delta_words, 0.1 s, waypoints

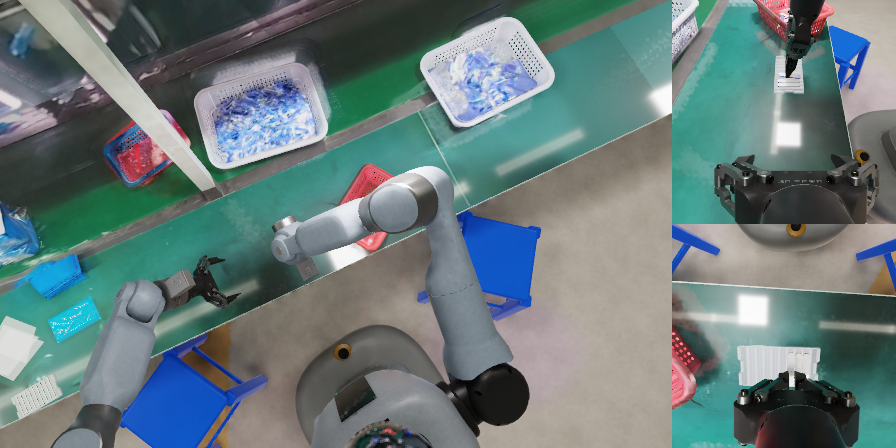R -119 1281 228, -9 98 17, -88 0 -47, 8. L -288 1254 134, 50 82 27, 47 0 -88, 103. Camera 1303, 0 98 22, 100 0 0

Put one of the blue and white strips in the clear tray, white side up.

R right 2 away 1 tipaway 0 close 5 L up 1 tipaway 0
